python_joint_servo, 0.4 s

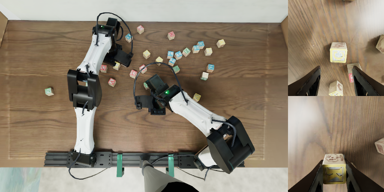R joints 37 94 58 -41 -11 -53, 239 -26 66, 5 28 -96, 100 1 6, 30. L joints -11 139 125 -73 -1 100, 477 161 65, 5 1 -100, -93 36 -5, 49. Camera 29 18 909, 30 -1 -95, 1 -100 1
right.servo_j([0.644, 1.642, 1.007, -0.712, -0.197, -0.918])
right.gripper.move(0.030)
left.servo_j([-0.197, 2.421, 2.185, -1.281, -0.013, 1.747])
left.gripper.move(0.049)

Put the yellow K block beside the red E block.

right.servo_j([0.637, 1.723, 1.007, -0.690, -0.192, -0.908])
right.gripper.move(0.018)
left.servo_j([-0.204, 2.477, 2.187, -1.282, -0.013, 1.766])
left.gripper.move(0.050)
